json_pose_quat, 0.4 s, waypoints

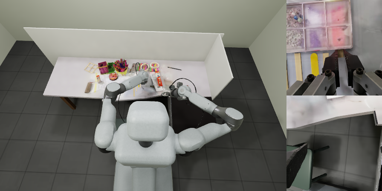R 507 -181 111, 31 32 -90, 9 -95 -30, 100. L 698 43 12, 34 3 -94, 9 -100 0, 7. Camera -164 10 1328, 48 1 -88, 4 -100 1
{"right": {"position": [0.507, -0.181, 0.111], "rotation": [0.159, -0.973, -0.020, -0.163], "gripper": 0.100}, "left": {"position": [0.698, 0.043, 0.012], "rotation": [0.007, -0.984, -0.043, -0.173], "gripper": 0.007}}

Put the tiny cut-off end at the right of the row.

{"right": {"rotation": [0.158, -0.974, -0.020, -0.164]}, "left": {"position": [0.697, 0.044, 0.010], "rotation": [0.012, -0.984, -0.045, -0.171], "gripper": 0.023}}
